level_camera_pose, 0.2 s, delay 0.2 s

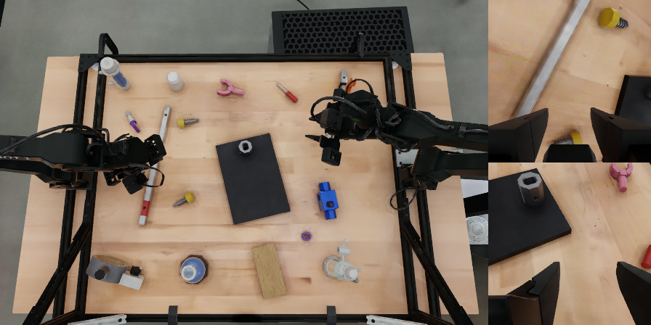R 168 831 272, -69 69 21, 21 -9 97, 40. L -243 863 190, 40 90 14, 83 -43 35, 43. Camera 949, -1 98 21, 100 1 0
R542708318431569521521491597040 L439716297540590514583457535043

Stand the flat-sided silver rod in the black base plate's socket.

R540712323438575523526492596040 L437719298522597514596477512042
